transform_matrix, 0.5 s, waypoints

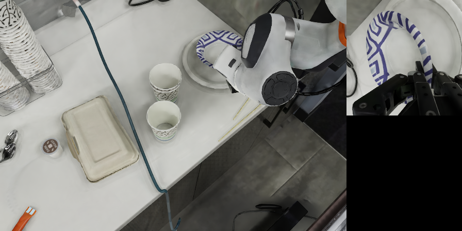R 561 -48 70, 62 -33 -71, -64 31 -71, 12. Camera 238 399 777, 37 -28 -89, -62 -78 -1
matrix: -0.453 -0.636 0.625 0.561 -0.892 0.307 -0.333 -0.048 0.020 -0.708 -0.706 0.070; gripper: 0.012

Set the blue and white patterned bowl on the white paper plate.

matrix: -0.462 -0.633 0.621 0.570 -0.887 0.326 -0.328 -0.051 0.005 -0.702 -0.712 0.040; gripper: 0.013
